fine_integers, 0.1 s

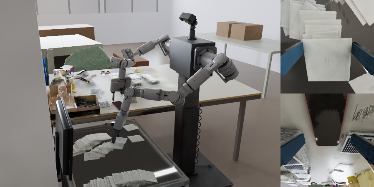R 445 -306 132, 4 -31 -95, 99 11 0, 89. L 607 174 55, 31 -1 -95, -49 -86 -15, 89. Camera 985 1678 921, -32 -88 -34, -94 34 0
44549,-30593,13187,19298,21432,-3082,8865,60664,17393,5509,-29250,8085,-4698,8928

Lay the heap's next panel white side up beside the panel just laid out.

44549,-30588,13185,19331,21424,-3062,8860,58573,19192,4525,-29917,6255,-4532,8569
